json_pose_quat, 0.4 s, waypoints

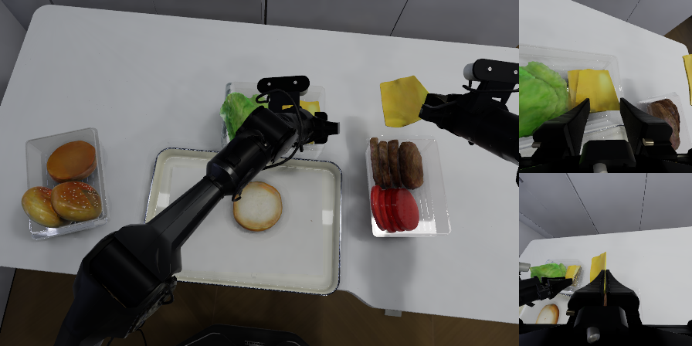R 510 -245 185, 67 34 -66, 19 -94 -29, 1. L 495 -51 75, 49 -32 -81, -4 -94 34, 51. Camera 156 11 759, 33 3 -95, 11 -99 1
{"right": {"position": [0.510, -0.245, 0.185], "rotation": [0.171, -0.910, -0.032, -0.375], "gripper": 0.001}, "left": {"position": [0.495, -0.051, 0.075], "rotation": [0.172, 0.952, 0.025, 0.252], "gripper": 0.051}}

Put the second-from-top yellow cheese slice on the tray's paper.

{"right": {"position": [0.510, -0.246, 0.185], "gripper": 0.000}, "left": {"position": [0.499, -0.048, 0.068], "rotation": [0.143, 0.958, -0.012, 0.249], "gripper": 0.050}}
